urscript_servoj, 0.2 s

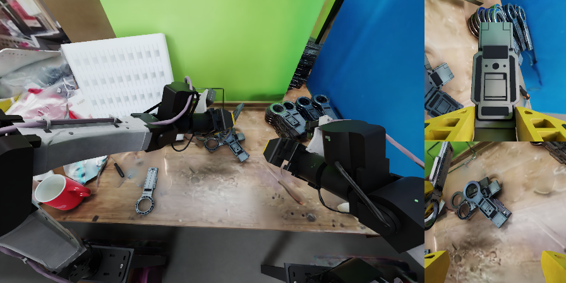R joints 26 55 42 -29 0 41, 269 -176 185, 66 34 -67, -6 -87 -50, 73. L joints -34 106 65 12 27 -51, 382 -37 155, 40 -81 -44, -21 -55 81, 32. Camera 38 -25 587, 54 6 -84, 8 -100 -2
servoj([0.4468, 0.9649, 0.7335, -0.5061, -0.0051, 0.7178]) # right
rq_move(57) # right
servoj([-0.5971, 1.8485, 1.1327, 0.2024, 0.4698, -0.8825]) # left
rq_move(169) # left

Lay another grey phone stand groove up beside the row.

servoj([0.4786, 0.8994, 0.5697, -0.1742, -0.1229, 1.2276]) # right
rq_move(55) # right
servoj([-0.5384, 1.7783, 0.9118, 0.5519, 0.7331, -1.4585]) # left
rq_move(255) # left
